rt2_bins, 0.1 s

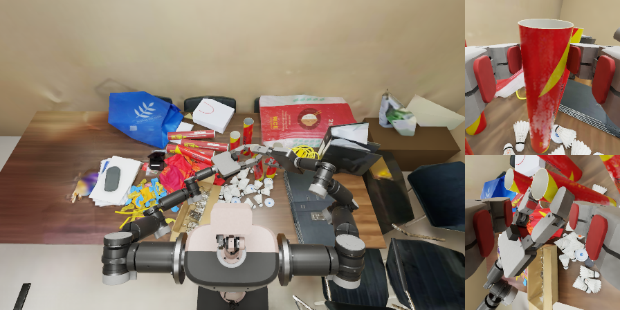R 543 -141 373, 54 53 -65, -25 -64 -72, 88. L 621 -130 295, 52 -85 -12, -84 -53 11, 58. Camera -163 -5 1462, 55 1 -84, 2 -100 0

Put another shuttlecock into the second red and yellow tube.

0 119 127 122 136 151 109 16 128 128 128 128 128 128 117
